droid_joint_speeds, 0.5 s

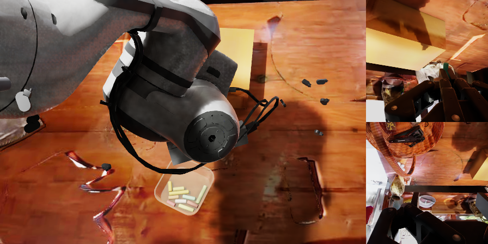R joints -3 -63 -7 -160 -2 126 -9, 349 -331 418, 50 2 -87, -2 100 1, 89. L joints 22 7 -53 -145 101 143 -138, 495 75 152, 72 21 -67, -29 96 -2, 7. Camera 7 -8 857, 48 9 -87, 4 -100 -8

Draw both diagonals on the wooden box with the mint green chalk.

[0.00, 0.00, 0.00, 0.00, 0.00, 0.00, 0.00, 0.00, -0.04, -0.26, -0.06, -0.08, -1.52, 0.09, 0.93, 1.00]
